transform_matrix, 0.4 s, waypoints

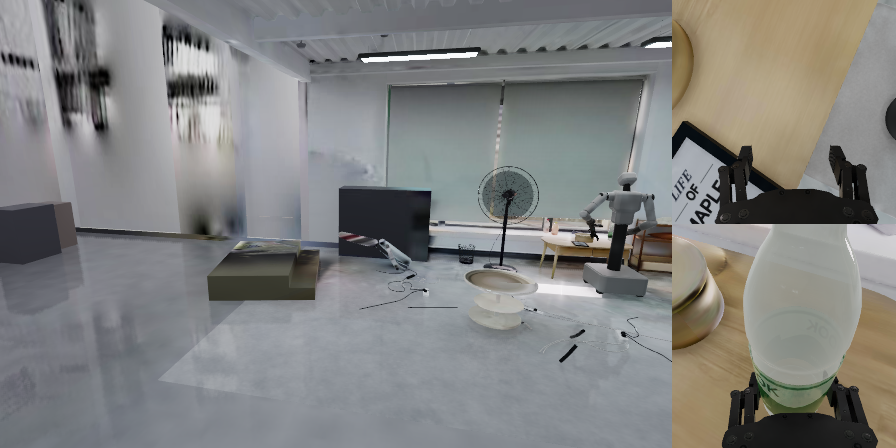R 425 -132 93, 78 43 -46, 49 -87 0, 59. L 230 137 99, 28 -40 -87, -91 -41 -10, 71. Camera -4762 2376 1261, 95 21 -22, 22 -98 0
right matrix: 0.397 0.488 0.777 0.425 0.225 -0.873 0.433 -0.132 0.890 0.003 -0.456 0.093; gripper: 0.059
left matrix: 0.319 -0.906 0.277 0.230 -0.818 -0.411 -0.402 0.137 0.478 -0.099 -0.873 0.099; gripper: 0.071

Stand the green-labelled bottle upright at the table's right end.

right matrix: 0.427 0.339 0.838 0.447 0.159 -0.941 0.299 -0.178 0.890 0.006 -0.456 0.088; gripper: 0.049
left matrix: 0.175 -0.979 0.106 0.211 -0.943 -0.198 -0.270 0.164 0.285 -0.053 -0.957 0.058; gripper: 0.072
